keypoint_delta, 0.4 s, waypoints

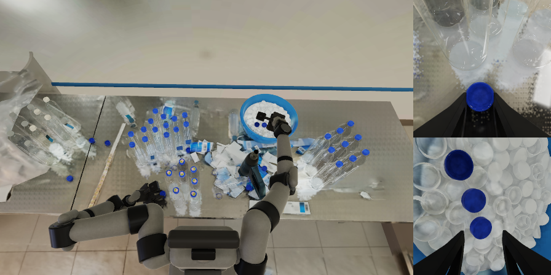R 379 1111 751, -2 87 49, 36 -45 82, 40. L -211 1207 380, 71 64 28, 37 0 -93, 28. Camera 1229, 1 86 51, 100 -2 0

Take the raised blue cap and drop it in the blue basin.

R446438470474487529481472529 L491435501496501506504502487
